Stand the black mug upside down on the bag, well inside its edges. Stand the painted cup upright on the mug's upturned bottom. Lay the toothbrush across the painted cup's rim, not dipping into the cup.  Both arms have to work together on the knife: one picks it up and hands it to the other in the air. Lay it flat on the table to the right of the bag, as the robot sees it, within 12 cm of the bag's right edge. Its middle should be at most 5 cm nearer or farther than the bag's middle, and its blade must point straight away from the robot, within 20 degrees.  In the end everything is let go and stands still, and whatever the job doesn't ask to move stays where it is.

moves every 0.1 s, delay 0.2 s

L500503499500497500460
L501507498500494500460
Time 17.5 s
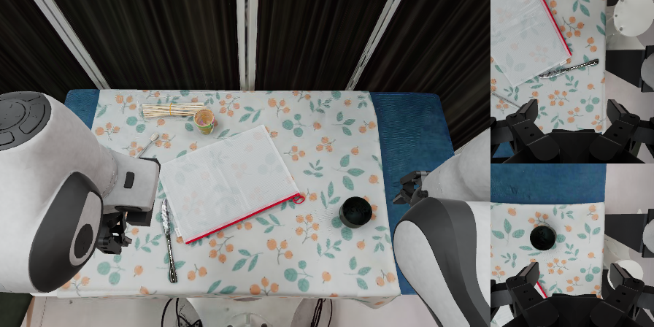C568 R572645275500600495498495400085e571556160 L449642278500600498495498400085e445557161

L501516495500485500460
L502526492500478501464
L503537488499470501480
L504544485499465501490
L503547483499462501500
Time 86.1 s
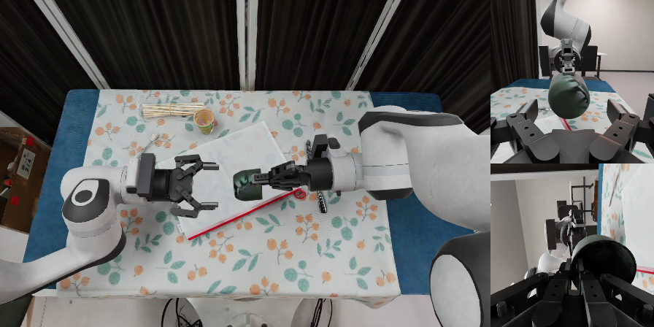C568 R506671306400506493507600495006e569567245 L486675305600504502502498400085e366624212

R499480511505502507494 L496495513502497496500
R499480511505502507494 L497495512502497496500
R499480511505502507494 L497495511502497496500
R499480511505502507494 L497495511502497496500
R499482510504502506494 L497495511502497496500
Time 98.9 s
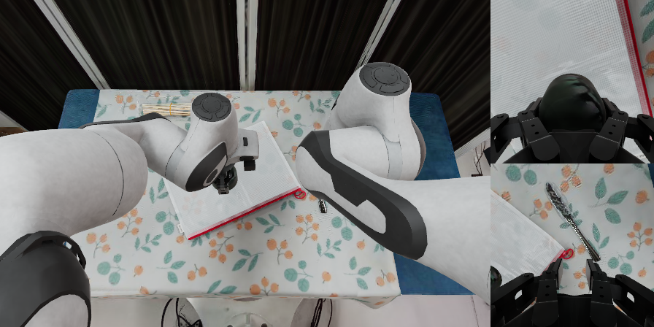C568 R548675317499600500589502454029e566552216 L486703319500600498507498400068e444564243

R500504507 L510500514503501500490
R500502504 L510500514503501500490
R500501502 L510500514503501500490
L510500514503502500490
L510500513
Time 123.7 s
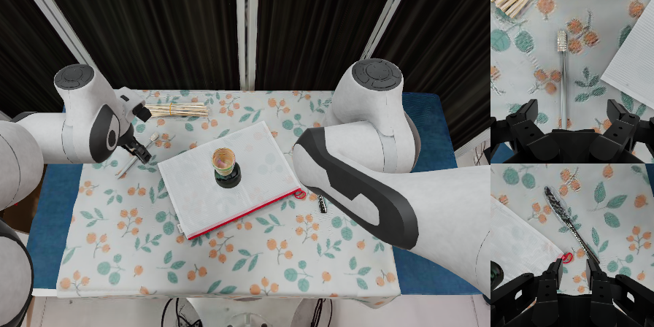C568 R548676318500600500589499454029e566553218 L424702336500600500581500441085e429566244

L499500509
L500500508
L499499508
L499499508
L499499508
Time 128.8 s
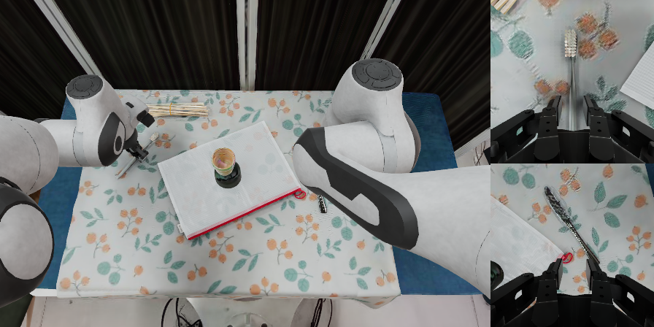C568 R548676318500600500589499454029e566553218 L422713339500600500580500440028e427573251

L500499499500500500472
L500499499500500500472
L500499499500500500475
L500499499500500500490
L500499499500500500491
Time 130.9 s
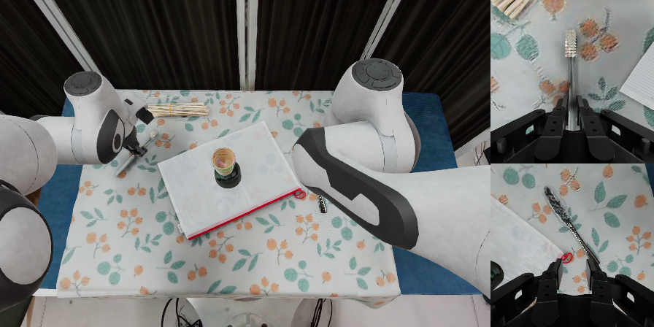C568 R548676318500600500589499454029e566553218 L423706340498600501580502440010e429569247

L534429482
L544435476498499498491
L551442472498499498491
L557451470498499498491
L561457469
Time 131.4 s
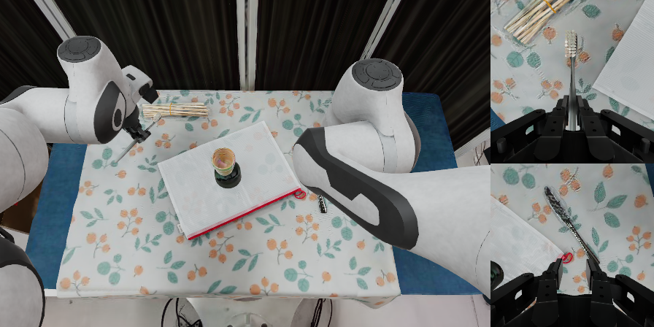C568 R548676318500600500589499454029e566553218 L434684340498600501580502440010e436561237

L564464469
L566468469
L567473469
L568477469
L567485469
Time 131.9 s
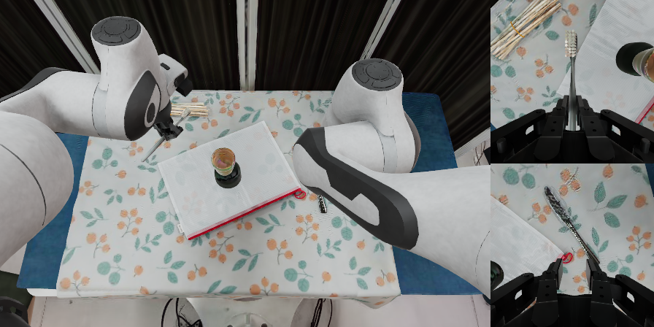C568 R548676318500600500589499454029e566553218 L457670333498600501580502440010e444555227

L566492469
L557505472
L549516474
L532524480
L520529487
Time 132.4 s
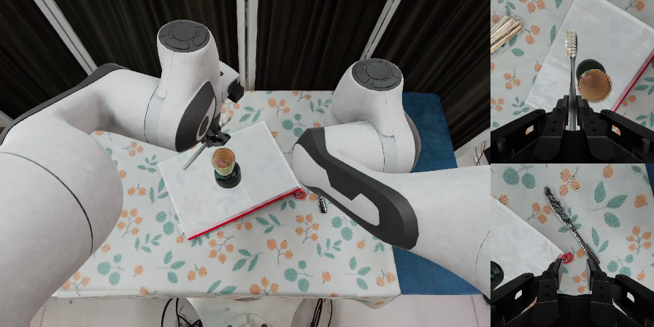C568 R548676318500600500589499454029e566553218 L482668326498600501580502440010e449554223

L510528493
L504526497
L503520499
L503514500
L502509500
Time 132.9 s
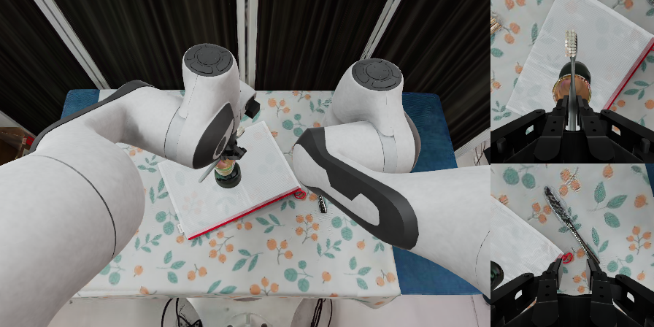C568 R548676318500600500589499454029e566553218 L486675323499600500580501441010e450554225

L502506500
L501505500
L501505500
L501505500
L501505500
L501505499
L501505499
L501505499
L501504499
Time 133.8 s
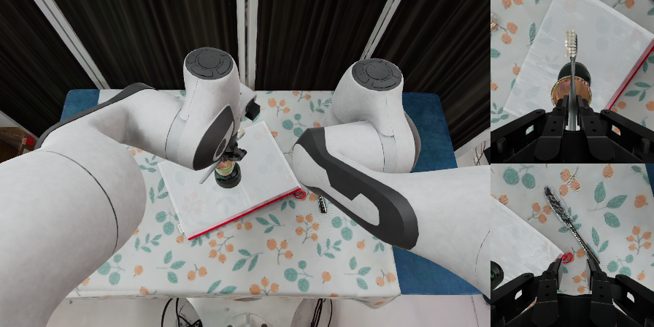C568 R548676318500600500589499454029e566553218 L487676323499600500580501441010e450555226

L501503499
L501502500
hold
hold
hold
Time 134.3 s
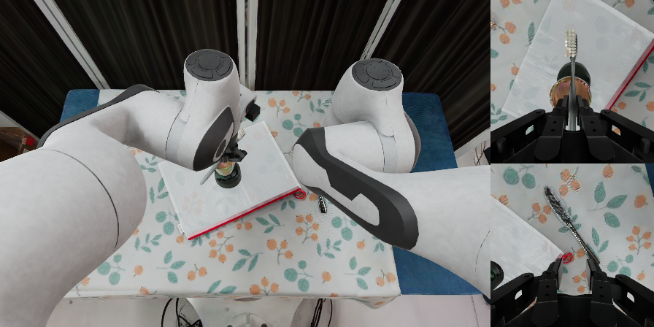C568 R548676318500600500589499454029e566553218 L487677323500600500580500440010e450555227

hold
L500503501
L499505502
L499506502
L499507502
L498508502
L498508502
L498508501
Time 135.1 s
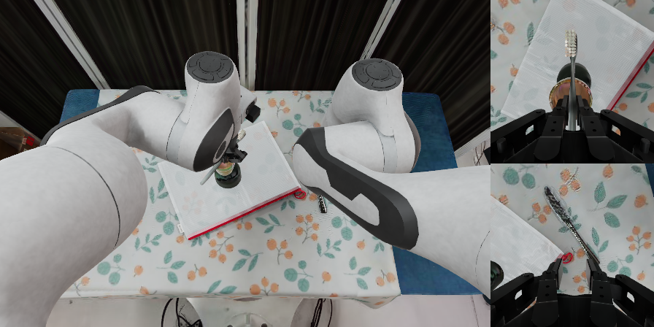C568 R548676318500600500589499454029e566553218 L487679323500600500580500440010e450556228

L498508501
L498510501
L498510501
L500500500
hold
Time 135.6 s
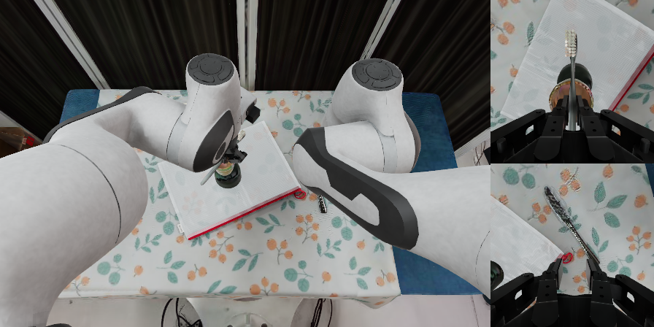C568 R548676318500600500589499454029e566553218 L487680323499600500580501440010e449556229

hold
hold
L500500500500500500514
L500500500500500500510
L500500500500500500510
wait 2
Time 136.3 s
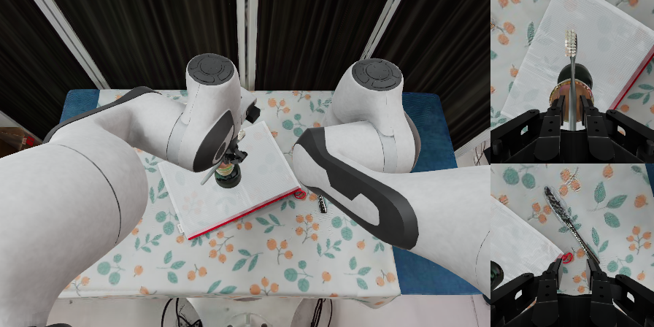C568 R548676318500600500589499454029e566553218 L487680323499600500580501440020e449556229

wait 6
L500499500
L500494500
L500489500
L497478500
L493467500
L485454498
L476444496
L470442494
L467444493
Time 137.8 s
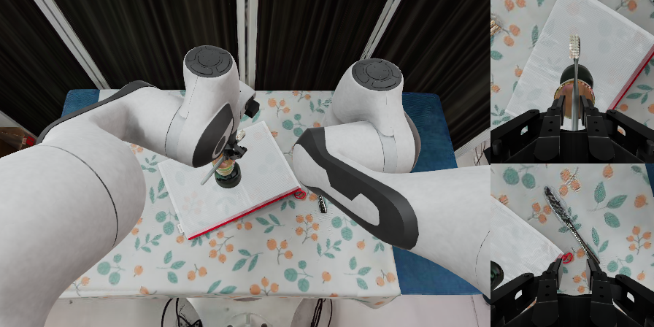C568 R548676318500600500589499454029e566553218 L485673325499600501581501441019e450555226

L473456492
L480467491
L489479491
L495487492
L497490492
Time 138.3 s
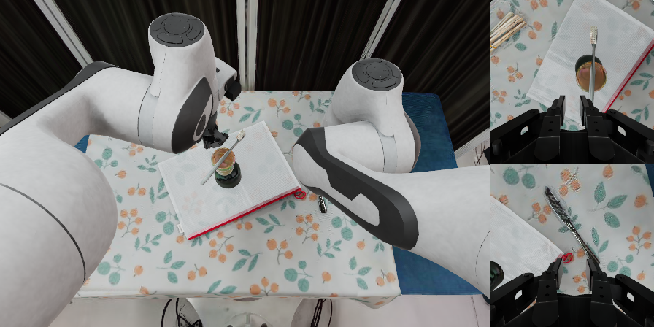C568 R548676318500600500589499454029e566553218 L476660325498600502581503441019e450552217

L498491492
L498491493
L497491493
L497491493
L497491493
L498491493
L497491493
L497491494
L498491495
L499492495
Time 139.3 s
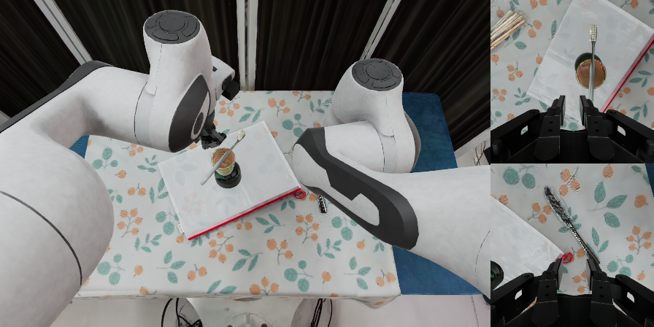C568 R548676318500600500589499454029e566553218 L476660324499600501581502441019e450551216

L499492495
L499492495
L499492495
L499492495
L499492495
L499494497
L499497498
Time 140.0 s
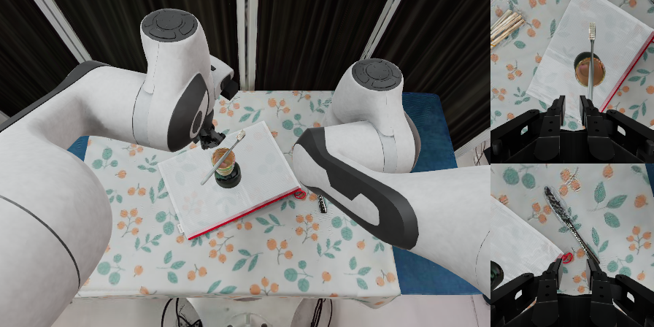C568 R548676318500600500589499454029e566553218 L476658323499600500580501440019e451551215

hold
L500502499
L500502499
L500502499
L500502499
L500502499
L500502499
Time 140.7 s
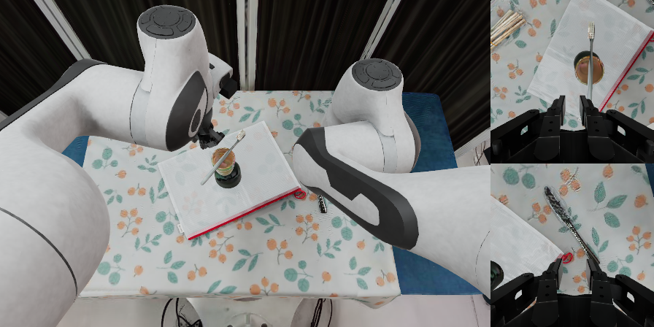C568 R548676318500600500589499454029e566553218 L475657323499600500580501440019e451551214

L500502499
L500502499
hold
hold
hold
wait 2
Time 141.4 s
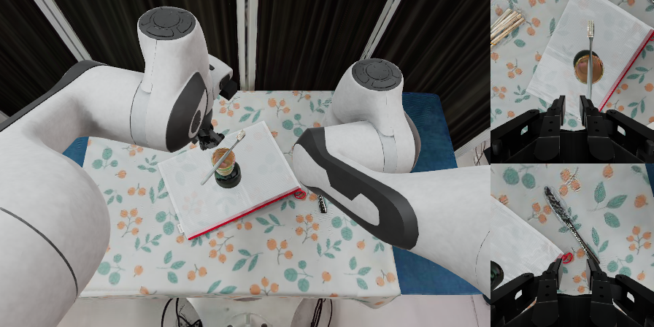C568 R548676318500600500589499454029e566553218 L475658323499600500580501440019e451551214

hold
hold
hold
hold
hold
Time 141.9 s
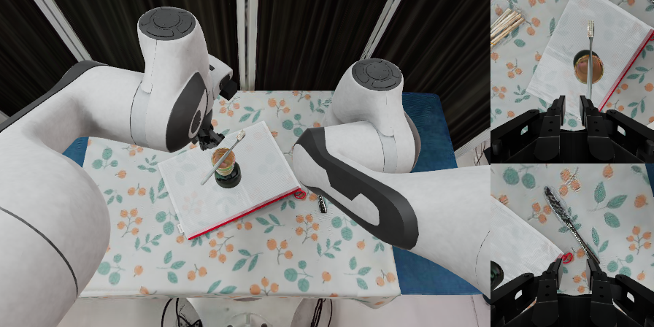C568 R548676318500600500589499454029e566553218 L475658323499600500580501440019e451551214

done
